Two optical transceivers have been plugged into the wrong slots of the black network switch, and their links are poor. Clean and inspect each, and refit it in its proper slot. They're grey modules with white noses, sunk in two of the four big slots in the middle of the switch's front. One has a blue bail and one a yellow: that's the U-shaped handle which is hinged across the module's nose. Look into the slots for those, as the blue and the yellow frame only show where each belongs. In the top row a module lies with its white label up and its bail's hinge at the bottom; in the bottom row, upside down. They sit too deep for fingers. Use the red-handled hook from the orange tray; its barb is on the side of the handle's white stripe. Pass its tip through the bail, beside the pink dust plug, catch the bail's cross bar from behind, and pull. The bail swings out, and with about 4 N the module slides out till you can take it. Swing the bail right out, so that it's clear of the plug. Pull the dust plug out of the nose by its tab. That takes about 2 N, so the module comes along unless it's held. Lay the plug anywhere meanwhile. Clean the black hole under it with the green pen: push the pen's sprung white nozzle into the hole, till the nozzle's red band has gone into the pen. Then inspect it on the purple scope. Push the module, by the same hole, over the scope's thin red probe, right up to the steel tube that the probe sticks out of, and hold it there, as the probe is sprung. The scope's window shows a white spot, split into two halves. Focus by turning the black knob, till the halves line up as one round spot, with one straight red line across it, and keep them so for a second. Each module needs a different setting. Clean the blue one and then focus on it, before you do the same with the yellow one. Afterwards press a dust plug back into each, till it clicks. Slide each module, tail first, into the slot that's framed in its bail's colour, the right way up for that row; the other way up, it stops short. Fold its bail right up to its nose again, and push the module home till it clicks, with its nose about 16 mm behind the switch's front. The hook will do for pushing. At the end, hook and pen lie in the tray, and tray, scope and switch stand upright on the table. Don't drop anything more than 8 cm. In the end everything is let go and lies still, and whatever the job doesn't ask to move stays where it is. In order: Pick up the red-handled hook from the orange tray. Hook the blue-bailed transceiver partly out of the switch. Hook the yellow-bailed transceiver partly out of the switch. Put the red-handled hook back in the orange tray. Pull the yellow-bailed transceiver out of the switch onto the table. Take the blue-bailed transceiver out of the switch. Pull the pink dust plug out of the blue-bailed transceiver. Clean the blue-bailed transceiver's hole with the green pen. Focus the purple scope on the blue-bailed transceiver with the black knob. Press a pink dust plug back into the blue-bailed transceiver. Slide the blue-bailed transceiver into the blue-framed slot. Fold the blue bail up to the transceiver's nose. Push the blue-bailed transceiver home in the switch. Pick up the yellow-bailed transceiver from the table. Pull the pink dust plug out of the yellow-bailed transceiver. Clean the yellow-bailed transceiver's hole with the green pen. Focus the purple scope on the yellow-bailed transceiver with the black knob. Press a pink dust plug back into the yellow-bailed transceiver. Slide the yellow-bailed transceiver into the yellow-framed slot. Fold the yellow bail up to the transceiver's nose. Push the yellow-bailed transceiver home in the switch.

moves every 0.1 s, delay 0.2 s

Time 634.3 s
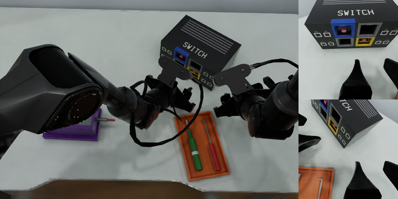C561 R561653337507571570592469523047 L527662348550559564579500438050

L496494497
L498499499
hold
hold
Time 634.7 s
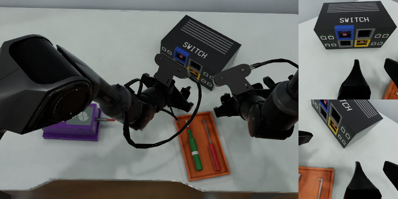C561 R561653337507571570592469523047 L526658346550559564579500438050

hold
hold
hold
hold
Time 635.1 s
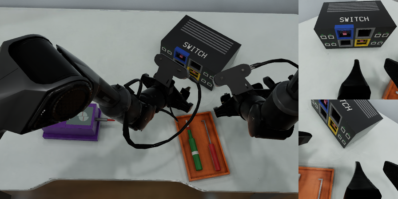C561 R561653337507571570592469523047 L525659346550559564579500438050

hold
hold
hold
hold
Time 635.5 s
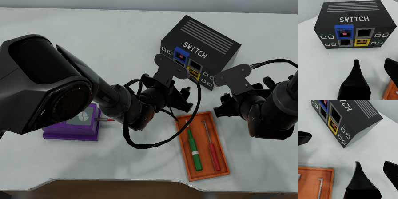C561 R561653337507571570592469523047 L525659346550559564579500438050

hold
hold
hold
hold
